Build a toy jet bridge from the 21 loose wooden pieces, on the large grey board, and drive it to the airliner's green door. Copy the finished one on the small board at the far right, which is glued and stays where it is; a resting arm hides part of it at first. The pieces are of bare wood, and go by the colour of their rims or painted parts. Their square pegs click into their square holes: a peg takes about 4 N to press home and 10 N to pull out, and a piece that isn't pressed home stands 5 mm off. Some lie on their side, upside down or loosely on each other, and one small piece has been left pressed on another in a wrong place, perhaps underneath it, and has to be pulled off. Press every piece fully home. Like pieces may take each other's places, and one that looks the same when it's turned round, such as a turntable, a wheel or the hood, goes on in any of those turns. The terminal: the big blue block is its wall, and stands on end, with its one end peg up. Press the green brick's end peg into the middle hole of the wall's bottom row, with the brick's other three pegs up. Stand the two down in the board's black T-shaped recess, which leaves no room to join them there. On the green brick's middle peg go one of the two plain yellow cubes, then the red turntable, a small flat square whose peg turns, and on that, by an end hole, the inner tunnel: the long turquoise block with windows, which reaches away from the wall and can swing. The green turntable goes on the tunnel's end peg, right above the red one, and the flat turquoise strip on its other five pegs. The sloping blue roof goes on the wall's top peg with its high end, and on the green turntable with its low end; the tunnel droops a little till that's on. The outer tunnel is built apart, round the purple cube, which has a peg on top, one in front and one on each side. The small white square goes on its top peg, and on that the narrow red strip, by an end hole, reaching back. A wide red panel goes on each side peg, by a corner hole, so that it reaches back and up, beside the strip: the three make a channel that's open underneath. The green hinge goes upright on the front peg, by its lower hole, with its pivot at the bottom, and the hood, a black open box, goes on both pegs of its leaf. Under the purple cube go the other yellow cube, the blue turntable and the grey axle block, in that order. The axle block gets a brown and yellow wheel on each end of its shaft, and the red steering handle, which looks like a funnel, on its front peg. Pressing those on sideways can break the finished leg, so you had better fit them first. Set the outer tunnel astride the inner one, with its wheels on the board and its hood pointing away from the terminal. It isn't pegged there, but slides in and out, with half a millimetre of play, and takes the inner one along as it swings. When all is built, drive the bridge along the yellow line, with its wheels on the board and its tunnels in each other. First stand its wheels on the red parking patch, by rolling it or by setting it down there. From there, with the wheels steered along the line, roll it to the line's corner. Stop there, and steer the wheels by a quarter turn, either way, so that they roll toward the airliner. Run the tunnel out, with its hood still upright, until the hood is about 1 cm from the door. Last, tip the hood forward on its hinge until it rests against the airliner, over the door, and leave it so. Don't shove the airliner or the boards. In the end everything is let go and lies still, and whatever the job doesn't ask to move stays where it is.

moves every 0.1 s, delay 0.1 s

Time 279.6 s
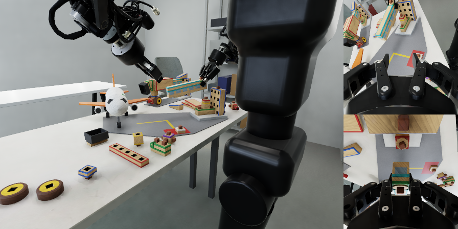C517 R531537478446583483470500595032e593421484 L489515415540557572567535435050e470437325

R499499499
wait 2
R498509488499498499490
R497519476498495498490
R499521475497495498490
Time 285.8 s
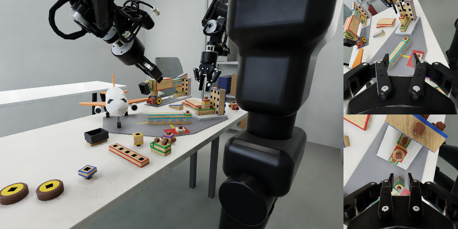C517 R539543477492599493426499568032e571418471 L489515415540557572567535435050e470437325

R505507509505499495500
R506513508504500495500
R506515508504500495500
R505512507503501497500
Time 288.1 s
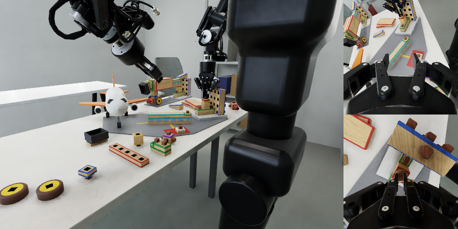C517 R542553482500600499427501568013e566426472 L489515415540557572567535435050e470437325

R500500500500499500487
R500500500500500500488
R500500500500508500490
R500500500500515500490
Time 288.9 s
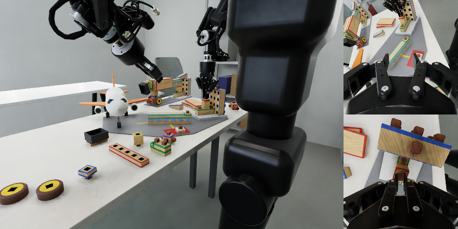C517 R542553481500600500450500586013e566426473 L489515415540557572567535435050e470437325

R500500500500518500490
R500500500500518500490
R500500500499510500490
hold
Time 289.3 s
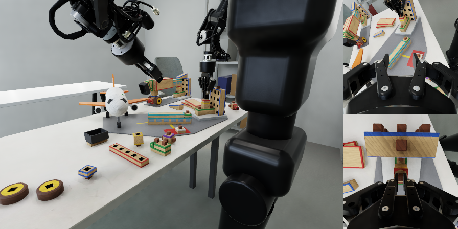C517 R542553481500600499470501595013e567427474 L489515415540557572567535435050e470437325

R500500500500500501518
R500500500500500501518
R498485499500500500515
R496469497
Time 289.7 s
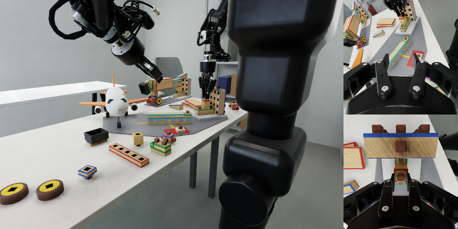C517 R542551480501600499470501595029e568426474 L489515415540557572567535435050e470437325

R484482490501502504528
R476503482501504507528
R478513478500503506518
R480514477499503505500
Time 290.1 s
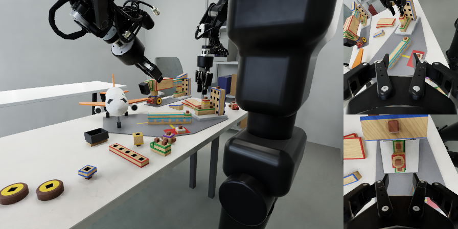C517 R534549475493600501475498597056e567424471 L489515415540557572567535435050e470437325

R479515476499505504500
R480515477499505504500
R480515476499505503500
R482514477499506502500
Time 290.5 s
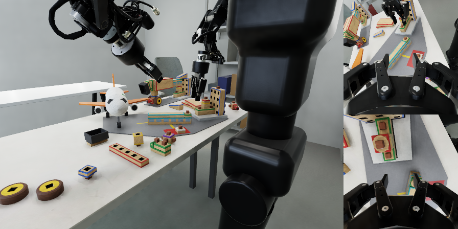C517 R524555465487599500484498599056e562430470 L489515415540557572567535435050e470437325

R484512479499506501500e498522508
R489509485499504501500e503521514
R492509488498504501500
R495509492499503500500
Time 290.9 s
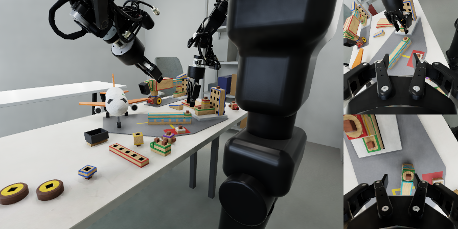C517 R519559459486599500491499600056e560437472 L489515415540557572567535435050e470437325

R496509492499502500500e501516507
R496507494499502500500e504517510
R497506495499503500500
R497506496
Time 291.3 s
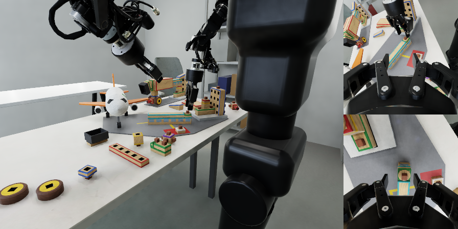C517 R518561457486599499493500600056e560442473 L489515415540557572567535435050e470437325

R497506495500501500500
R496506494499502501500e503514506
R497504496e505514508
R500502498
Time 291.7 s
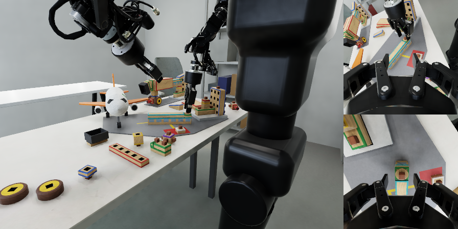C517 R516563455486599498495501600056e560445474 L489515415540557572567535435050e470437325

hold
hold
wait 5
R500509500
R500517501
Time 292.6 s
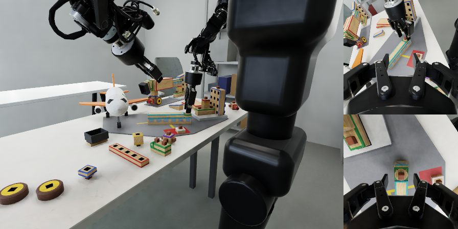C517 R516564456485599499496501600056e561447475 L489515415540557572567535435050e470437325

R501517499
R501514499
R500512499e502516502
R500511499e503516502
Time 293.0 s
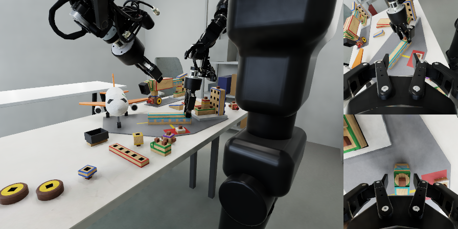C517 R516570456485599499495500600056e560452474 L489515415540557572567535435050e470437325

R500509498
R500505500
R500505499
R499507499
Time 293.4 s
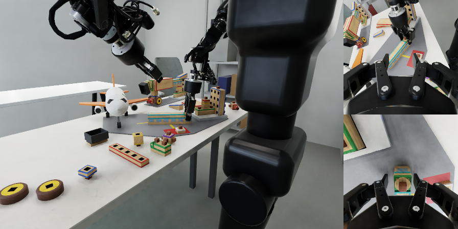C517 R516572456485599499496501600056e561456475 L489515415540557572567535435050e470437325

R499508498
R500506498
R501503499500500499460
R501501499500500499460
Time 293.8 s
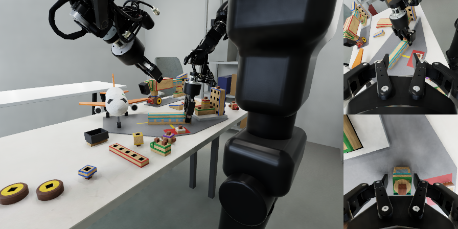C517 R515574456485599499496501600045e560457474 L489515415540557572567535435050e470437325

R501500499500499500460
R500500499500499500468e502503502
R501501499500500500468e502504502
R500500499500501500468
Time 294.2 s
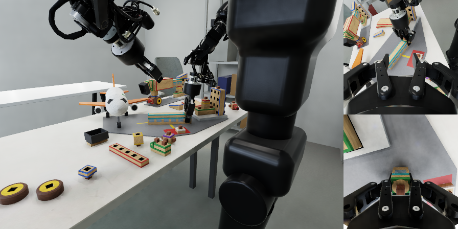C517 R516574456486599499495500600032e560457474 L489515415540557572567535435050e470437325

hold
hold
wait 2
R502482502501498499490
R504463504502497499490
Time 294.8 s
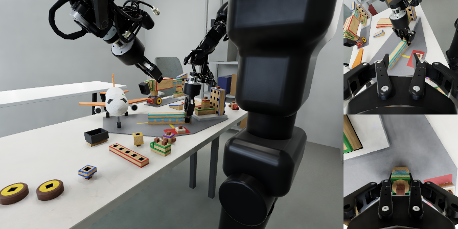C517 R517573455487599499494501600032e561455475 L489515415540557572567535435050e470437325

R510458516506492498490
R521463525510487496490
R529467533512487494490
R531466536513488493490
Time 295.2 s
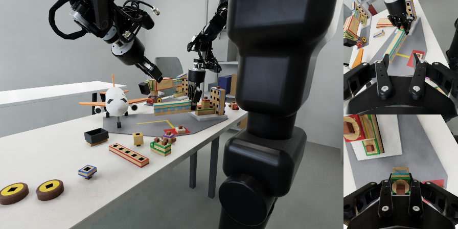C517 R526558463493599508479491597032e564441477 L489515415540557572567535435050e470437325

R531466536513491492490e505456489
R530467535513494492490e503456484
R518480525509497496490
R507495512504499499490
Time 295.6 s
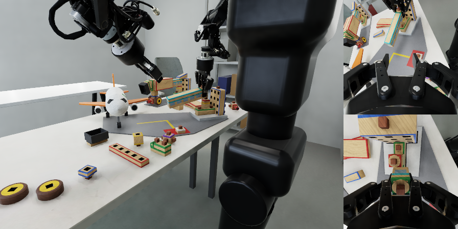C517 R538547476502597523468479592032e566428474 L489515415540557572567535435050e470437325

R504502507e493493490
R504503507502500499490e491492486
R504501508503499499490
R501501505
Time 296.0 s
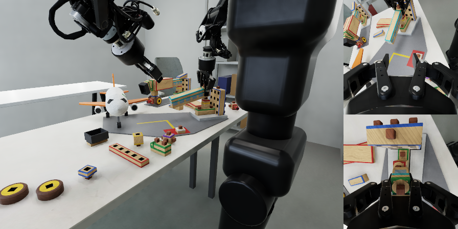C517 R540548479502597525468477592032e565426471 L489515415540557572567535435050e470437325

R500500503e495496492
R500500502e495495492
R499499502
R499499502
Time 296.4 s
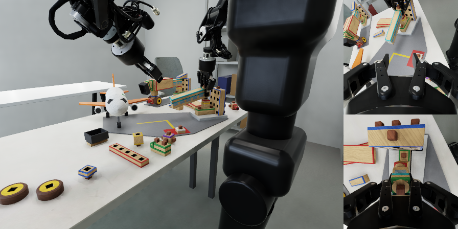C517 R540548479502597525468477592032e564425470 L489515415540557572567535435050e470437325

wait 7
R500502500499500501490
R500503500499501502490
R502504500
R503504501e495499494
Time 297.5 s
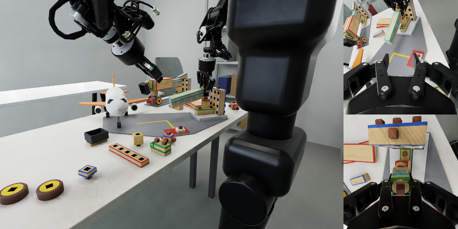C517 R539549480500597525469477592032e563425469 L489515415540557572567535435050e470437325

R502504501e494498492
R501502501
R501501502
R502500503
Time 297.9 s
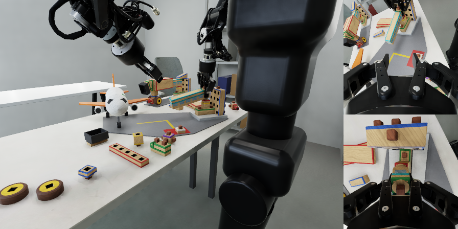C517 R540550480501597525469477592032e563425468 L489515415540557572567535435050e470437325

R502500504
R503499505
R503499505
R503499504
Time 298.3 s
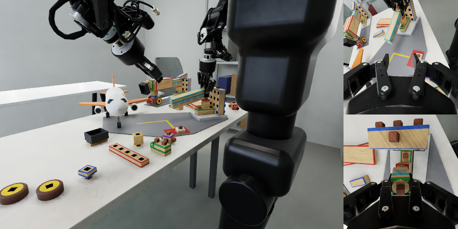C517 R540550481501597525469477592032e563425468 L489515415540557572567535435050e470437325

R502500503e498498496
R501500502e498498495
R501499502
hold
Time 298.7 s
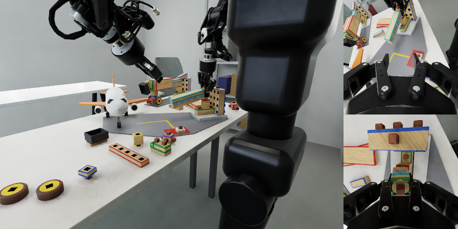C517 R540550482500597524469477592032e563424468 L489515415540557572567535435050e470437325

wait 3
R501500500
R502499500
R502499500
hold
hold
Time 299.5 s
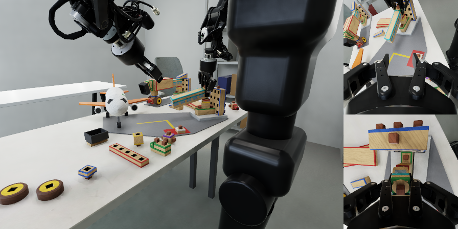C517 R541549482501597525469477592032e563424468 L489515415540557572567535435050e470437325

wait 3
R501500500497500501490
R501501500495500502490
R500501500493500503490
R500502499492500504490
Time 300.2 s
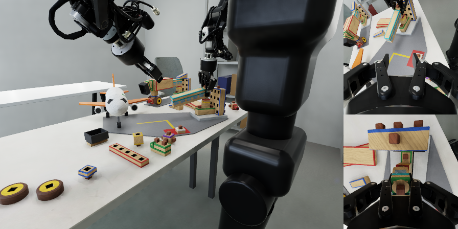C517 R541549482498598519469481593032e566423471 L489515415540557572567535435050e470437325

R500501500492501504490
R501501500492501504490e510498507
R500501501493501504490e507498505
R500500501495500503490
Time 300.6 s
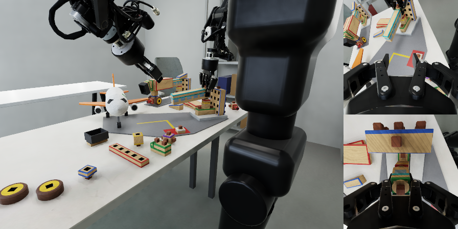C517 R541550481492599507470490595032e570423474 L489515415540557572567535435050e470437325

hold
hold
hold
hold
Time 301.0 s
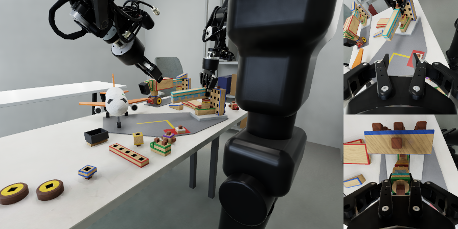C517 R541550481491599506471491595032e572423475 L489515415540557572567535435050e470437325

R500500500497500501490
R500500500495500502490
R500501501494501503490
R500501501494500503490
R500500501495500503490
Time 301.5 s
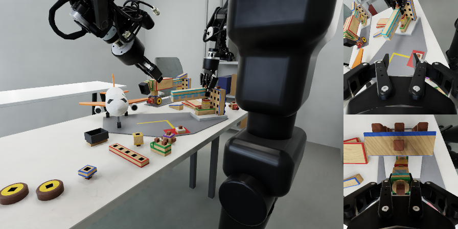C517 R541550480488599499471498596032e574423478 L489515415540557572567535435050e470437325

R500500500495500503490
R500501500496500502490
hold
hold
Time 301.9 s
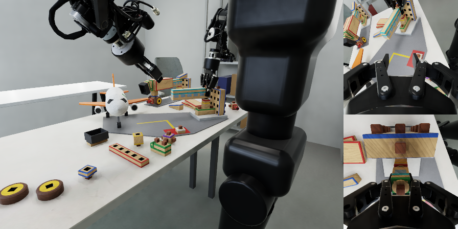C517 R540550480485599494471501596032e576424479 L489515415540557572567535435050e470437325

hold
hold
hold
hold
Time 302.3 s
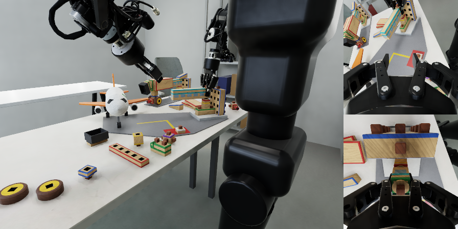C517 R540550480485599494471501596032e577424480 L489515415540557572567535435050e470437325

hold
R500501499501501500490
hold
R500501499500499500490
R500501499499498501490
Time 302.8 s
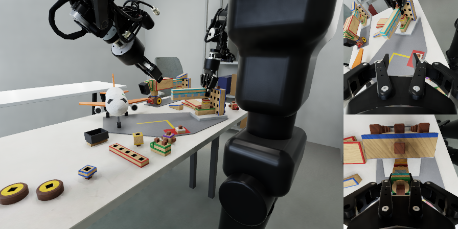C517 R540550480485599494471501596032e577424480 L489515415540557572567535435050e470437325

R499501500
R500501500500501499490
hold
hold
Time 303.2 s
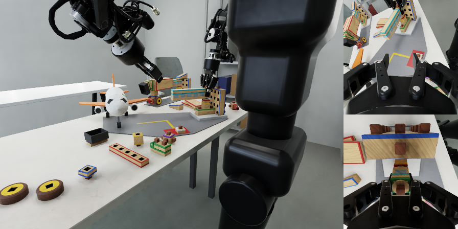C517 R540551480485599494471501596032e576425480 L489515415540557572567535435050e470437325

hold
hold
R501502499
R501503499501500500490
R501503499500500500490
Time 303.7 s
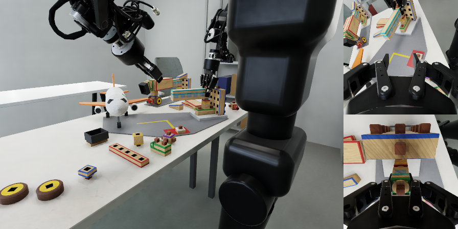C517 R540551480485599495470500596032e576425480 L489515415540557572567535435050e470437325

R501503499499500501490
R501503499498500500490
R501502500499501498490
R502502500
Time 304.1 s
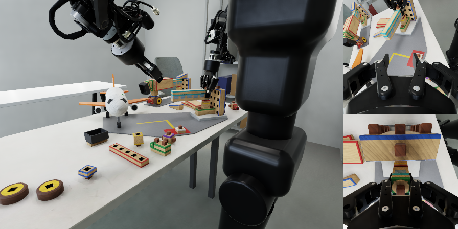C517 R540552480485599494471502596032e576426480 L489515415540557572567535435050e470437325

R502503499501500498490
R502503499
R502503499500500500490
R503503499
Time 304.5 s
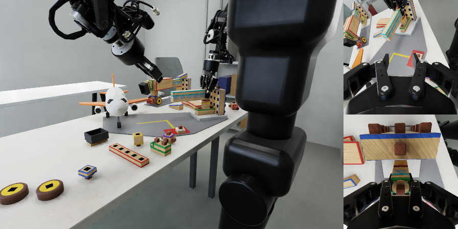C517 R540552480485599494471501596032e575426480 L489515415540557572567535435050e470437325

R503503500
R503503500
R503503500
R503503500
R503503500
R503503500
R503503500
R503503500
R503503500
R503503500
R503503500
R503503500
R503503499
R503503499501500498490
R503503499
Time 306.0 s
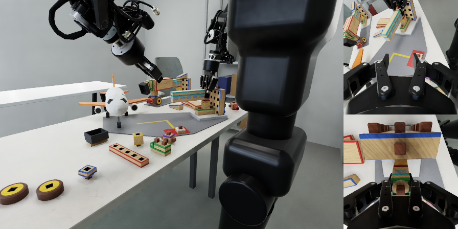C517 R540552480485599494471501596032e575426480 L489515415540557572567535435050e470437325

R503504499499500497490
R503503499
R503503499500500500490
R504503499
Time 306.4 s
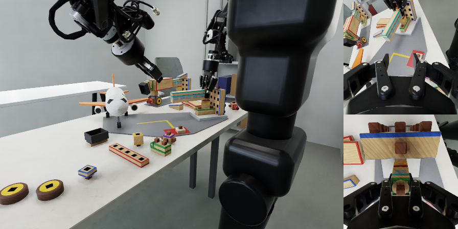C517 R540552480486599494471502596032e575426479 L489515415540557572567535435050e470437325

R504503499
R504503500
R504503500
R504503500
R504503500
R504503500
R504503500
R504503500
R504503500
R504503500
R504503500
R504503500
R502501500
R500499500500500501490
R500499500500500501519
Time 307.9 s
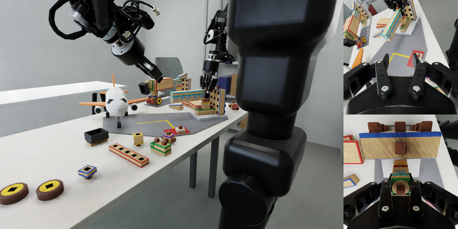C517 R540552480485599494470501595033e575426480 L489515415540557572567535435050e470437325

R500499500500500500519
R500500500500500500517
R500500500500500500505
hold
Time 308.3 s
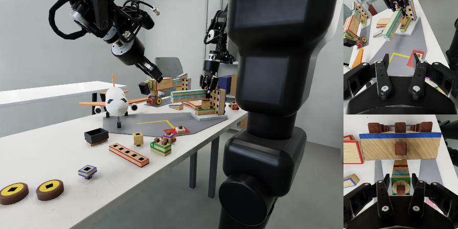C517 R540552480485599494470501595050e576424479 L489515415540557572567535435050e470437325

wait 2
R501481500
R502463501
R484455507502502505507
R469458511504503510507
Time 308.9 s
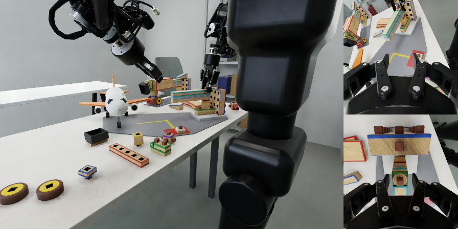C517 R539541481484599495471500596052e579419478 L489515415540557572567535435050e470437325

R463470510503504511500e512491499
R464480510503505511500e506499503
R465486509502505511500
R479492505501503506500
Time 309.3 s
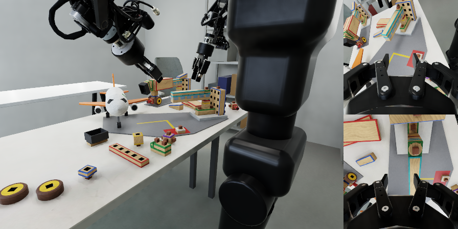C517 R524532486469595501478491597056e582416477 L489515415540557572567535435050e470437325

R478495507501505506500
R470495509501508509500
R470495509501507509500
R472498511500509509500
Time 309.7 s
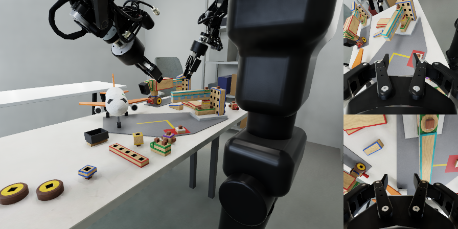C517 R513529490459591506488488599056e581418478 L489515415540557572567535435050e470437325

R469500515500513510500
R479502509500509507500
R483504510499509506500e497514507
R481505516498514507500e497519510
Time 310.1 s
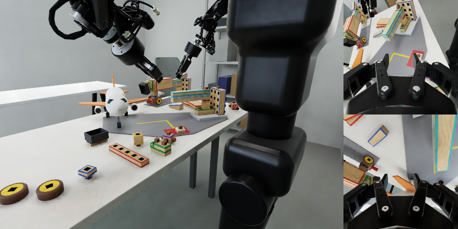C517 R503529495451586514504487599056e578422479 L489515415540557572567535435050e470437325

R481507521498517507500
R485509521498517506500
R490513520497517505500
R493516521497518504500e500529511
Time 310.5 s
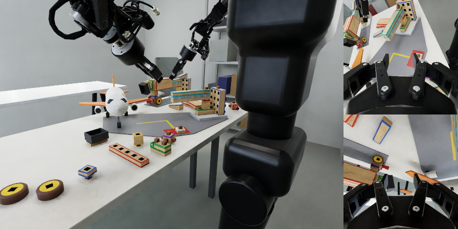C517 R496532505448582524530491595056e576431482 L489515415540557572567535435050e470437325

R498520521497518502500e502534513
R502524521495519502500
R507528521495519500500
R507530518496517499500
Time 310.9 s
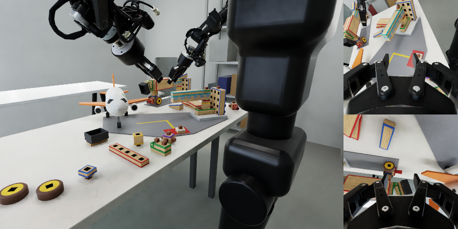C517 R497541515454582534555497584056e576442485 L489515415540557572567535435050e470437325

R504521510497510500500e503528505
R506522508497509499500e506531506
R510526510496512499500
R511528510497512499500
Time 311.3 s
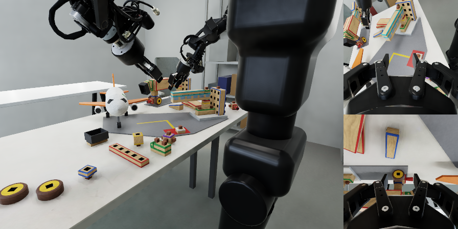C517 R501552520462584538569499572056e575453486 L489515415540557572567535435050e470437325

R504516504498507500500
R503513502498504499500e504520500
R503513502498503499500e505523500
R505516501498504500500
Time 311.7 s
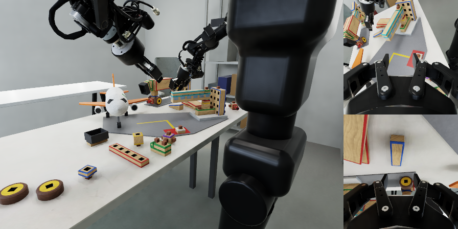C517 R502557522465585538573500568056e575459485 L489515415540557572567535435050e470437325

R503513501499503500500
R501510500499503500500
R501508500
R501508500499502500500e503514498
